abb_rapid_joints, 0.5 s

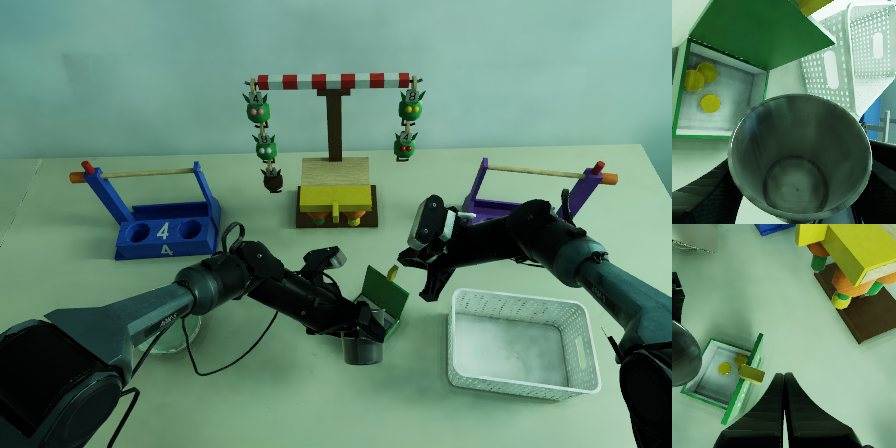R joints 8 105 -65 54 49 -96, 376 -119 134, 24 64 -73, 93 -36 0, 0. L joints -31 111 -66 -61 50 31, 263 -39 107, -13 -71 -70, -32 -63 70, 71. Camera 16 -12 766, 56 1 -83, 0 -100 -2
T_ROB_R: MoveAbsJ [8.3,105.0,-65.0,54.1,48.8,-96.4], vmax, fine, tool0;
T_ROB_R: g_MoveTo 0.0;
T_ROB_L: MoveAbsJ [-31.5,111.0,-66.0,-61.0,50.1,30.9], vmax, fine, tool0;
T_ROB_L: g_MoveTo 70.7;

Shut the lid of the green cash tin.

T_ROB_R: MoveAbsJ [13.9,101.2,-60.3,52.4,43.8,-91.4], vmax, fine, tool0;
T_ROB_L: MoveAbsJ [-37.0,97.5,-55.0,-44.1,27.9,23.4], vmax, fine, tool0;
T_ROB_L: g_MoveTo 52.0;
